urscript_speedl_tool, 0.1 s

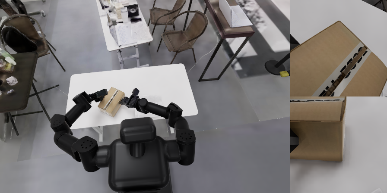R -231 1209 580, -62 73 29, 66 69 -31, 0. L -388 1206 647, 29 81 51, 38 39 -84, 0. Camera 1286, -2 88 47, 100 2 0

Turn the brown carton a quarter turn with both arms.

speedl(in_tool([0.019, -0.006, 0.005, -0.01, -0.02, 0.03]), a=5) # right
rq_move(255) # right
speedl(in_tool([-0.013, -0.001, -0.011, 0.01, 0.00, 0.31]), a=5) # left
rq_move(255) # left
